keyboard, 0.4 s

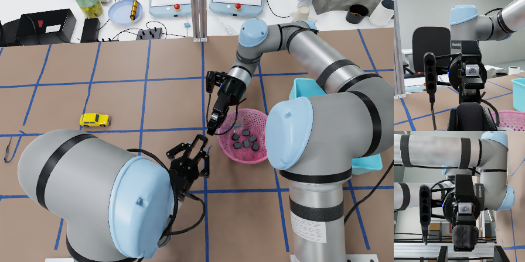R 12 623 296, -47 1 -88, 1 100 1, 46. L -17 619 255, 48 1 88, 88 0 -48, 25. Camera 806, -4 91 42, 100 5 0

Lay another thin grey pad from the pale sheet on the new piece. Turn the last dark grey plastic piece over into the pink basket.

L> d6 r1 w3 x25
